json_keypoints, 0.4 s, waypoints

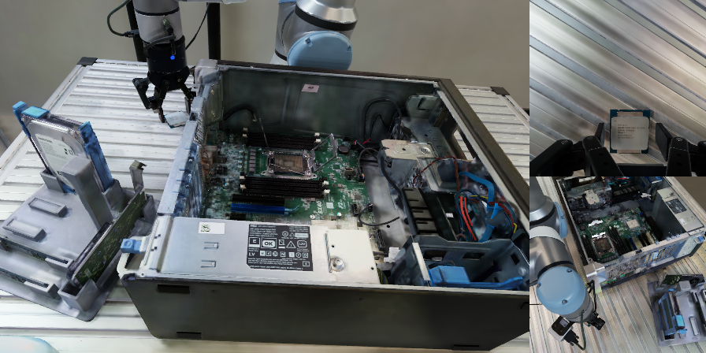R 161 -275 14, 0 0 -100, -51 86 0, 58. Camera 758 -120 448, -69 7 -72, 1 100 8
{"arm": {"points": [161.2, -275.4, 133.5, 180.6, -309.0, 13.4, 140.9, -241.3, 13.7]}}

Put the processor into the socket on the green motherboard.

{"arm": {"points": [161.0, -274.8, 133.6, 166.4, -284.6, 13.5, 154.6, -264.5, 13.6]}}
